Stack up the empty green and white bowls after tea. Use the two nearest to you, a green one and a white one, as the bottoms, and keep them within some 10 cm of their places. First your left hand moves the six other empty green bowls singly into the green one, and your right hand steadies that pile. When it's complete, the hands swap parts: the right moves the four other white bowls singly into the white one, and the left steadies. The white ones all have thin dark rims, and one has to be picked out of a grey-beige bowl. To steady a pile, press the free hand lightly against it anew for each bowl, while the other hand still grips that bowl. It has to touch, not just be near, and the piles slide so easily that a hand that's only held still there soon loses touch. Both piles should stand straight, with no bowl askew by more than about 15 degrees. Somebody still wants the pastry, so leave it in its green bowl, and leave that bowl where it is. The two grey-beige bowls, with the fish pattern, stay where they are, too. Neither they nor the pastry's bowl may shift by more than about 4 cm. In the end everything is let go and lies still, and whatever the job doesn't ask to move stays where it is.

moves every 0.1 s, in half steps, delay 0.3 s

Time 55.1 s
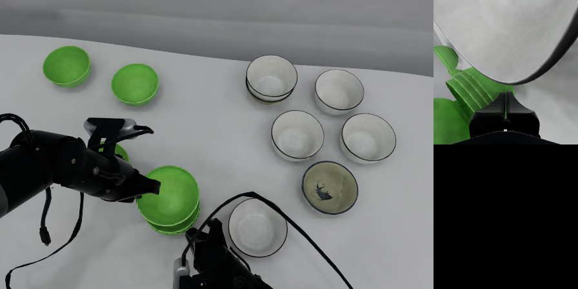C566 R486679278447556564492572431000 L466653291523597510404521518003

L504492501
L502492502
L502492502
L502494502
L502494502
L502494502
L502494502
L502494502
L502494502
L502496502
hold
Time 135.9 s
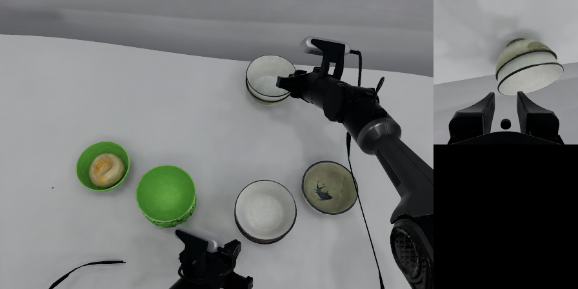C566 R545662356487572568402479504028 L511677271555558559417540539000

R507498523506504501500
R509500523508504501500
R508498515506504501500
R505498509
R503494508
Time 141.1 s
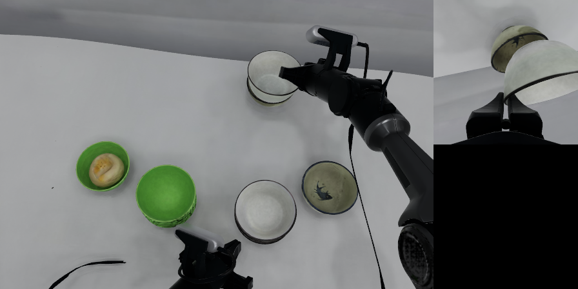C566 R544654355487571569403475507004 L511677271555558559417540538000

R462442428509498509497
R468448426509500507497
R471452423509500505497
R473458423509502505497
R479464420506502503497 L502500502
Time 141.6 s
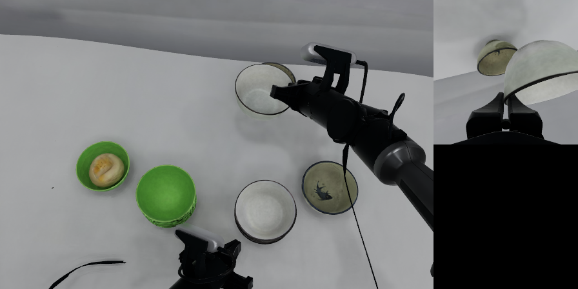C566 R536646339481569570404471503004 L511677271555558559417540538000

R483470418506502503497 L505502505
R487474417506502503497 L505502509
R491478416506502501497 L508500511498500500500
R495484416506502501497 L510502511
R497486418506502501497 L510502511
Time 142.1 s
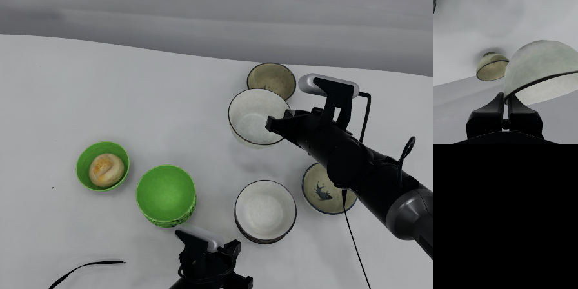C566 R533642322481568571405470504004 L511677271555558559417540538000

R501492419506502499497 L510500511
R503496421506502497497 L509502509
R504498427504504497497 L509502507
R503494447 L509502505
R505496459504502497497 L507502505
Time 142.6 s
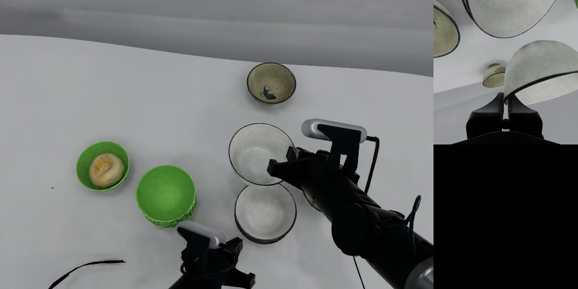C566 R533642304483569571404472504004 L512677272555559559416541537000

R505498465 L505504505
R504502467503502495497 L505504505
R502502471 L505504505
R501498476 L505504505
R501496480 L505504503
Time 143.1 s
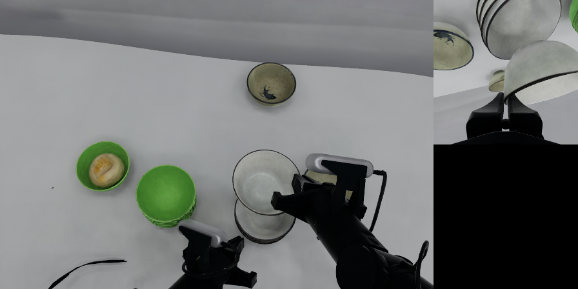C566 R535644293486569571403475505004 L512677272555559559417541537000

R500496482504502499497 L505504503
R500496484 L505504503
R500496486 L506504503
R500496486502502500497 L506504503
R499492492 L504504501
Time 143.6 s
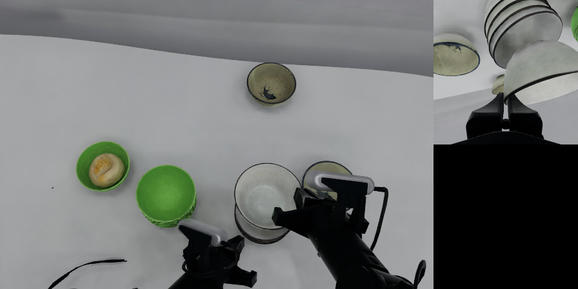C566 R535646288488570571403477506004 L512677273555559560417541537000

R497490496 L502504502
R500490498 L502504502
R498490498 L502504502
R498490498 L502504502
R498490498 L502504502
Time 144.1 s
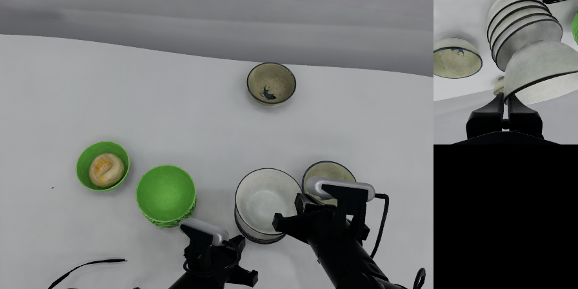C566 R536647286489570570403478507004 L513677273555559559417541537000

R498492498 L500504502
R498492498
R498492498
R498492498
R498492498
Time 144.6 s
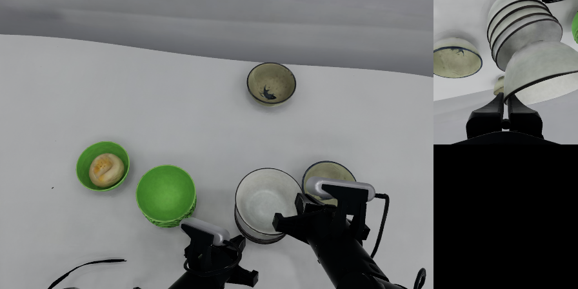C566 R536647286489570571403478507004 L513677273555559559417540538000

R498492498
R498490498
R498490498
R498492500
R498494500
R498494500
R498494500
R498494500
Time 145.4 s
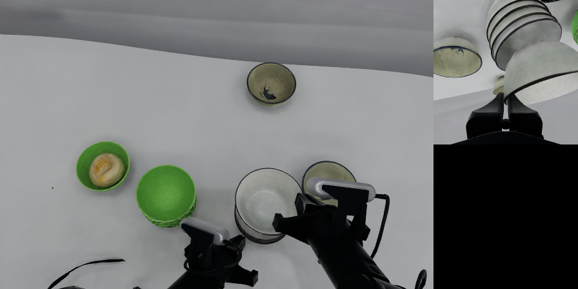C566 R536646286489570571403478507004 L513678273555559559417540538000

R498494500
R500494500
R500494500
R500496500
R500496500
hold
R502514502502498498497 L502498502
R505534505
R505548505 L504500501
R503556504 L505498503
R505546503 L505498503
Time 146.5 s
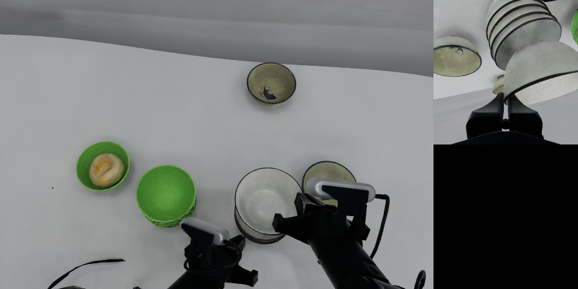C566 R536646287489569572403478506004 L513678273555559559417540538000

R505536503500502500497 L505498503
R506526503 L505498503
R506520503 L505498503
R506514501 L505498503
R504510499 L505498503
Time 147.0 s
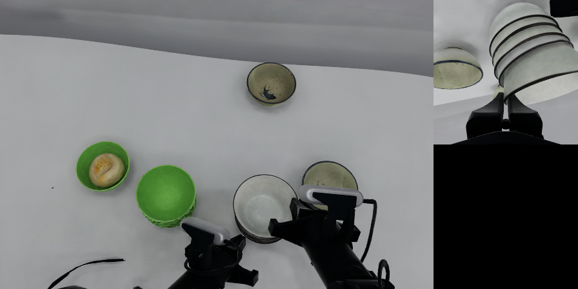C566 R536655287489569571402479505004 L513678273555559559417540538000

R504508499 L505498503
R504508497
R502508498498500498514
R502506498498500498510
R505490491498500498506
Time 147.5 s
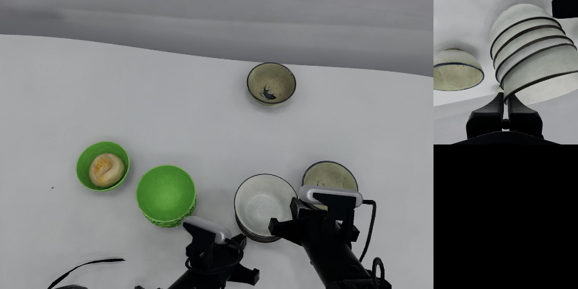C566 R536656287489569572402479505004 L514678274555559559417540538000

R510474485
R529460478498500498515 L493496493
R546456469495500497515 L486494486
R546472469492500497508 L486494484
R556484468491500493500 L479484481500500500528
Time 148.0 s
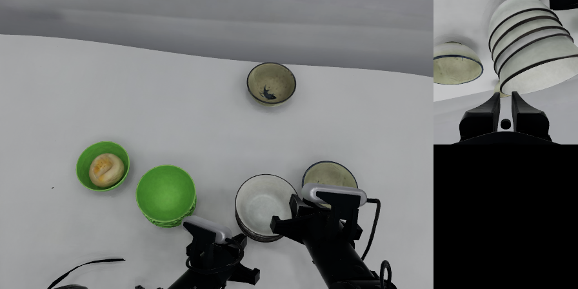C566 R537652288489567574403478505017 L514678274555559559417540538000

R564492467489502491500 L478478475498502500528
R566494465490500489500 L478474475498500500519
R556496468491498491500 L479478477
R535504475491498493500 L483488480
R517512479492498497500 L483484482
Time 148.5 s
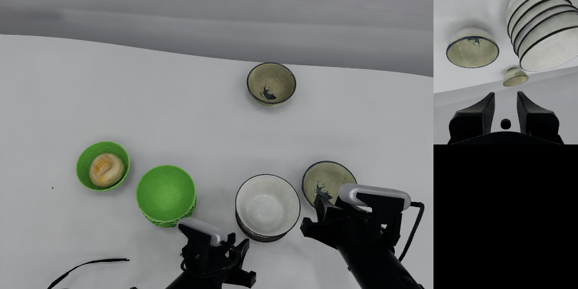C566 R547643285492566575403479508028 L512675272556558559417540539025

R508516483492498497500 L483480482
R504518485492500499500 L483478482
R504516485492500499500 L483484482
R504516487492500499500 L483488482497502505500
R502516488492500499500 L483490482497502505500
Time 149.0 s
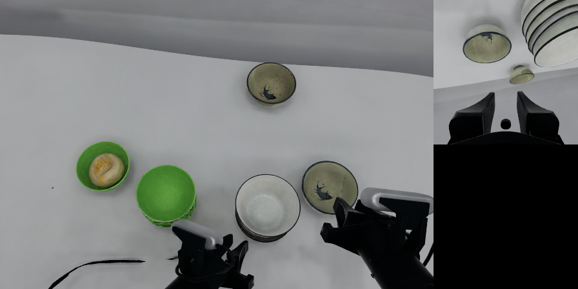C566 R553641283493566574402482507028 L511669271556557560418541539027

R502518486492500499500 L483492480497502505500
R502518486492500499500 L483492480495502505500
R502516488492498499500 L485496482495500505500
R502516488492498499500 L486502484495500505500
R502516488492500499500 L488508485497500505500
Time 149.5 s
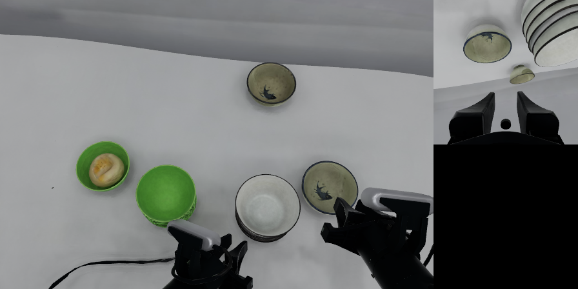C566 R553641283494566574402482508028 L510665270557556560418542539027

R502516488492500499500 L488508485497500505500
R502516488492498499500 L488508485497502505500
R500516488492498499500 L488508487497502505500
R500516488492500499500 L488508487497502505500
R502516488492500499500 L488508487497500505500
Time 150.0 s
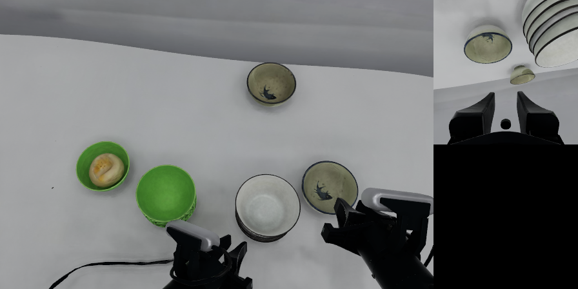C566 R553641283494567574402482508028 L510664270557556560418542539027

R502516488492500499500 L488508487497500505500
R500514488492498499500 L488508487497500505500
R500514488492498499500 L488508487497502505500
R500514488494498499500 L488508487497502505500
R501514490494498499500 L488508487497502505500
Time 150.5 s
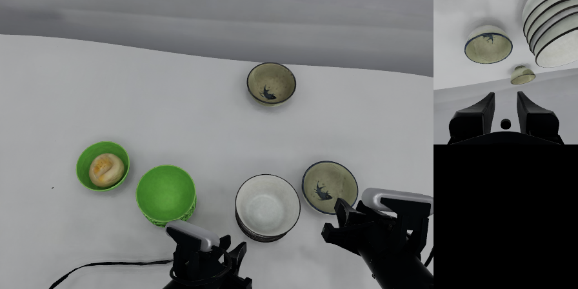C566 R553641282494567574402482508028 L509664270557557560418541539027

R501514490494498499500 L488508487
R501514490494500499500 L488508487
R501514490494500499500 L488508487
R501514490494500499500 L488508487
R501514490494500499500 L488508487
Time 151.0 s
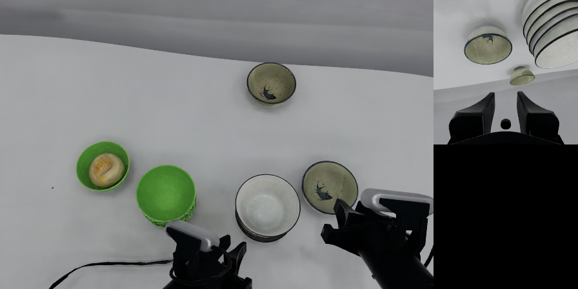C566 R553641282494567574402483507028 L509664270557557560418541539027

R501512490494498499500 L492506489
R501512490494498499500 L497504492
R501512490494498501500 L499502496
R499514490494498501500
R501514490494500499500
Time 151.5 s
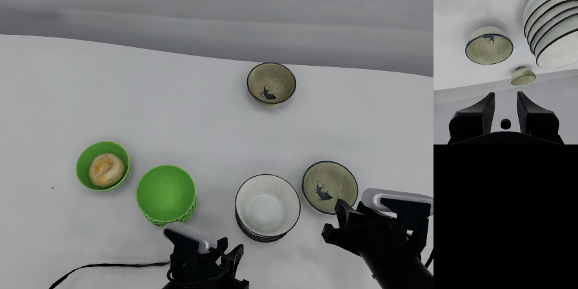C566 R553641282494567574402483508028 L508665269556558559417541539027

R503514490494500499500
R503514490494500499500
R501514490494498499500
R501514490494498499500
R501514490494498499500
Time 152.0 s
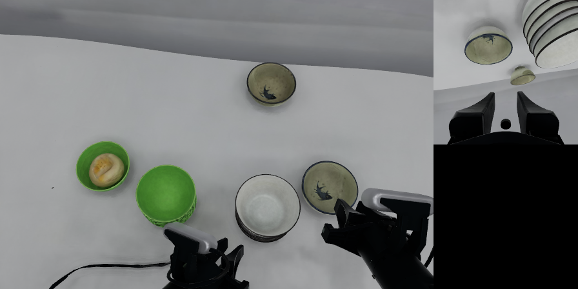C566 R553641282494567574402482508028 L508665268556558559417541539027

R501514490494500499500
R501514490494500499500
R501514490494500499500
R501514490494500499500
R501514490494498499500
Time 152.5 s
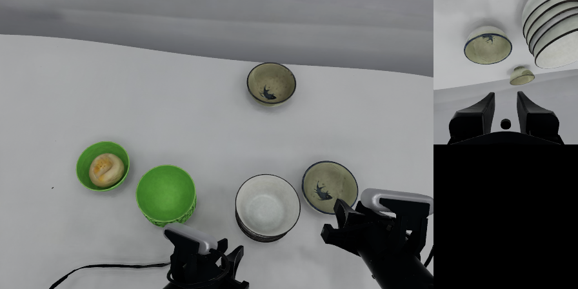C566 R553641282494567574402482507028 L508665268556558559417540539027

R501512490494498499500
R501512490494498499500
R501514490494498499500
R501514490494500501500
R499514490494500501500
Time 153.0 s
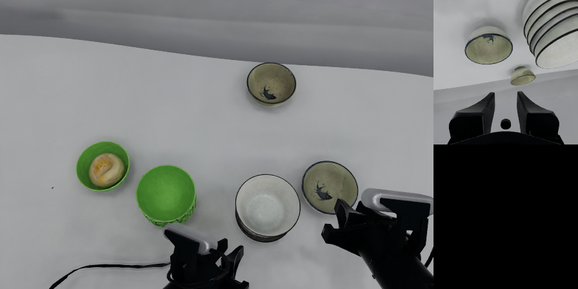C566 R553641282494567574402483508028 L508665268556558559417540539027

R501514490494500499500
R501514490494498499500
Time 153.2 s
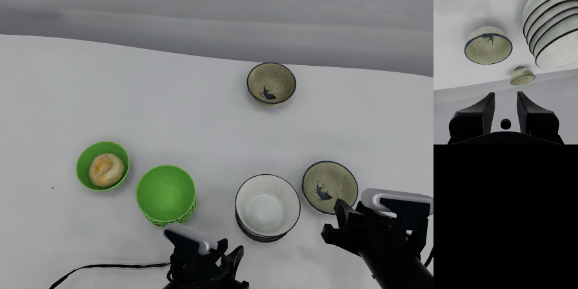C566 R553641282494567574402482508028 L508665268556558559417540539027

done
